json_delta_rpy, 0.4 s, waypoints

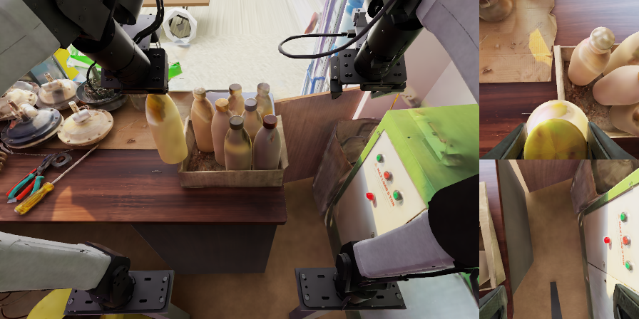R 302 -249 277, 40 -11 -91, -11 -99 7, 73. L 307 149 297, 59 -1 -81, -4 -100 -1, 41. Camera -97 -19 568, 62 0 -78, -1 -100 -2

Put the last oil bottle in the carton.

{"right": {"position": {"x": -0.1, "y": -0.1, "z": 0.0}, "grip": 0.75}, "left": {"position": {"x": 8.7, "y": -59.9, "z": -1.2}, "rotation": {"roll": -0.5, "pitch": -3.6, "yaw": -2.7}, "grip": 0.00}}
